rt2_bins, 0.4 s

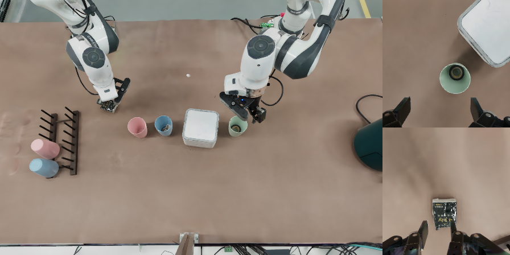R 376 -366 108, -9 -22 -97, 95 -32 -1, 33. L 518 234 232, 11 9 -99, -75 -65 -14, 84. Camera 873 34 1054, -35 -1 -94, 0 100 -2

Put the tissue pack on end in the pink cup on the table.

0 128 127 128 128 128 128 154 128 128 128 128 128 128 1
